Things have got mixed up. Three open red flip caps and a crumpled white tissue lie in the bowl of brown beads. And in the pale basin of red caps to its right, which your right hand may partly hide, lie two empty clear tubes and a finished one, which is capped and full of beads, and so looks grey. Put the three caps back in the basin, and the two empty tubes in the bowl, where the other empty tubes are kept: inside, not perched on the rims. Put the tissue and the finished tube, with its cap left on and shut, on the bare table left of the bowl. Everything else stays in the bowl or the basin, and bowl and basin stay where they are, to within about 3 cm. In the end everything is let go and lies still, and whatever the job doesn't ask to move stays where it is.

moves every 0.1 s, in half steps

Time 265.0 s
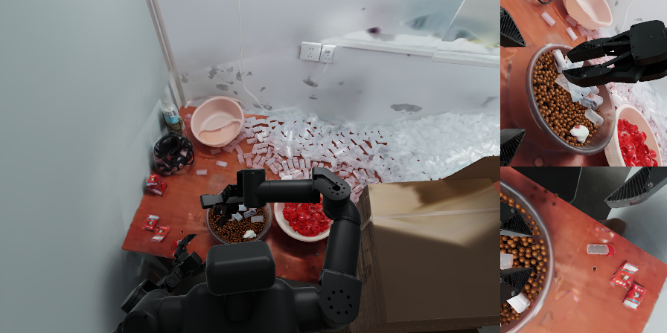C557 R458787375459591495471492595040e559703348 L448787347541554573561543434095e381737229

R619474547504496480500 L559508528502550540494
R623486544504496480500 L559510526502550540492
R622494540504498480500 L559510526502552538494
R622498536502498480500 L555512529502550538492
R624498536502496480500 L551514529500548540494
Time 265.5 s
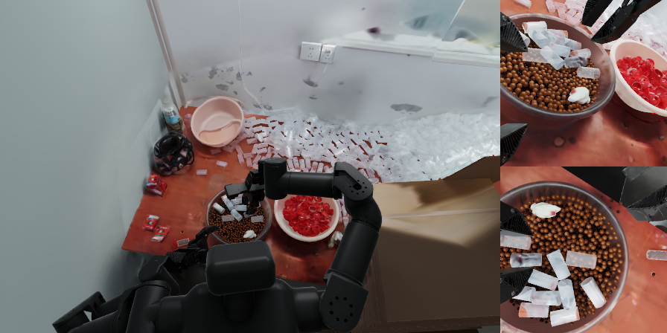C557 R490785384477597496466496594040e571692344 L462792352547572551507555416085e370743267

R624498538502498480500 L555512529498550540492
R624498538502498480500 L555510531498550538495
R624498538502498480500 L553510533497548536493
R624498538502498480500 L551512533496548539495
R622498538502498482500 L551510531492548539493
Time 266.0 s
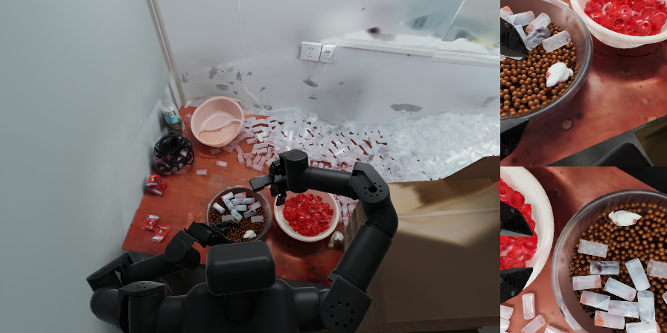C557 R521785394496600497463502593040e580687339 L476797357535590525451541423075e382749298

R622498536500498482500 L549508533490546539495
R605498530500498484500 L547508534488544537493
R587498526501498486500 L547508530484544538495
R546500514499498492500 L539506526485536532494
R515500507 L531504525489528527500
